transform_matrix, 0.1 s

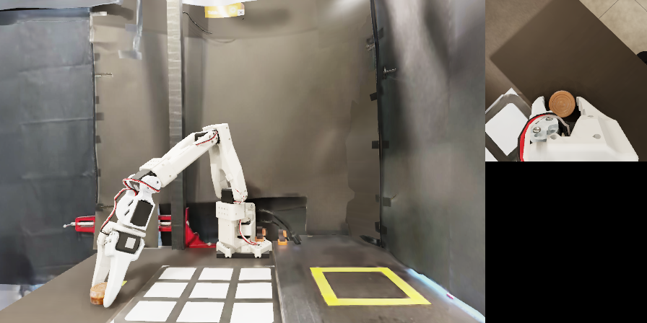R 198 -183 13, 29 -29 -91, -70 -72 1, 40. Camera 616 35 193, -100 -6 -2, -6 100 -2
matrix: 0.655 -0.699 0.287 0.198 -0.636 -0.715 -0.290 -0.183 0.408 0.007 -0.913 0.013; gripper: 0.040

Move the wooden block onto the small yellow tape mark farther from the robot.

matrix: 0.646 -0.710 0.282 0.195 -0.646 -0.705 -0.294 -0.187 0.408 0.008 -0.913 0.018; gripper: 0.056
